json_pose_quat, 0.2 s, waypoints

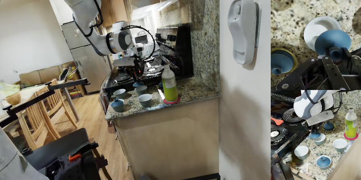R 588 384 100, 10 9 -99, -53 85 3, 27. Camera 229 -386 393, 36 85 -38, 85 -47 -23
{"arm": {"position": [0.588, 0.384, 0.100], "rotation": [0.061, -0.272, 0.960, 0.031], "gripper": 0.027}}

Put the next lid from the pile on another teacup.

{"arm": {"position": [0.479, 0.437, 0.095], "rotation": [0.060, -0.487, 0.870, 0.036], "gripper": 0.000}}
